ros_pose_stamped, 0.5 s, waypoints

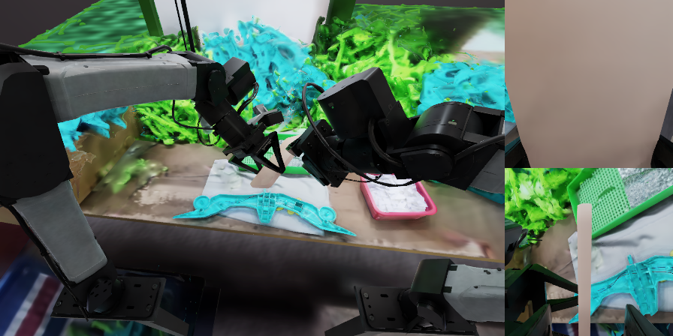R 224 -76 216, 60 41 -68, -30 -68 -67, 48. L 225 -15 172, -31 -65 -69, -49 -52 70, 78. Camera -96 2 553, 64 3 -76, 4 -100 -1
right_pose: {position: {x: 0.2244, y: -0.0757, z: 0.2156}, orientation: {x: -0.881, y: 0.257, z: -0.252, w: 0.308}}
right_gripper: {position: 0.0484}
left_pose: {position: {x: 0.2254, y: -0.0147, z: 0.1723}, orientation: {x: 0.870, y: -0.299, z: -0.043, w: 0.390}}
left_gripper: {position: 0.0780}

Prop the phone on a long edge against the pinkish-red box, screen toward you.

right_pose: {position: {x: 0.2344, y: -0.0647, z: 0.2047}, orientation: {x: -0.879, y: 0.260, z: -0.250, w: 0.313}}
right_gripper: {position: 0.0481}
left_pose: {position: {x: 0.2256, y: -0.0148, z: 0.1723}, orientation: {x: 0.870, y: -0.298, z: -0.042, w: 0.390}}
left_gripper: {position: 0.0661}
